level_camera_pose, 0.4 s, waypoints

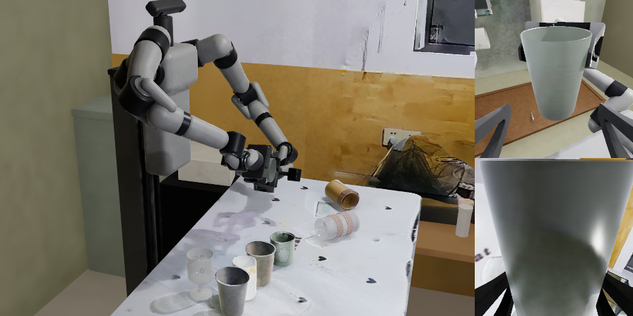R 88 631 1621, 41 58 70, 20 -81 55, 70. L 69 654 1682, -43 -40 -81, 14 -92 38, 89. Base. Camera 857, 0 34 94, 100 0 0
R522658655541558570520419555070 L517663670457460419514408538089 B500500500

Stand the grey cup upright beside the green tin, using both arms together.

R522657655542558570520419555063 L512658660456459420515409539089
